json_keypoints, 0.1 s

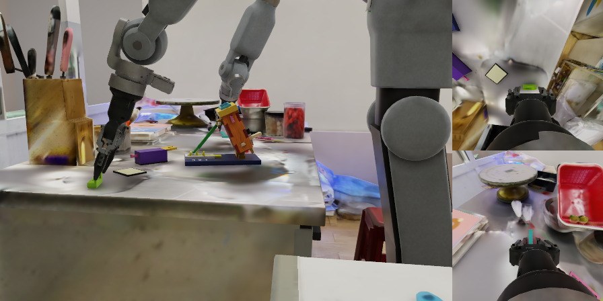R 549 -529 22, 22 -61 -76, -94 -33 0, 27. L 670 282 28, 32 7 -94, -20 98 1, 63. Camera 256 1110 236, 17 -97 -18, -99 -17 0
{"right": {"points": [523.1, -455.1, 113.1, 571.4, -520.9, 22.0, 526.9, -536.6, 21.9]}, "left": {"points": [631.6, 273.4, 141.6, 662.0, 323.0, 28.7, 678.9, 241.3, 28.2]}}

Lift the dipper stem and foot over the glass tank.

{"right": {"points": [525.6, -458.9, 108.1, 574.5, -524.5, 17.1, 528.8, -540.5, 16.9]}, "left": {"points": [634.0, 274.4, 135.4, 664.3, 324.0, 22.3, 681.7, 242.0, 22.0]}}
